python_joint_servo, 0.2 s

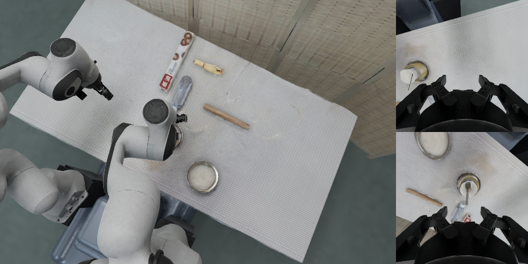R joints 8 -15 20 -150 9 148 126, 413 -38 219, 18 9 -98, -50 87 -1, 85. L joints -12 -19 13 -152 6 133 144, 400 257 212, 0 0 -100, 22 98 0, 85. Camera 199 -273 1271, 21 11 -97, 46 -89 0
right.servo_j([0.135, -0.262, 0.350, -2.626, 0.164, 2.576, 2.192])
right.gripper.move(0.085)
left.servo_j([-0.216, -0.338, 0.233, -2.653, 0.103, 2.321, 2.518])
left.gripper.move(0.085)

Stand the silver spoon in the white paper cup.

right.servo_j([0.146, -0.279, 0.337, -2.618, 0.183, 2.538, 2.158])
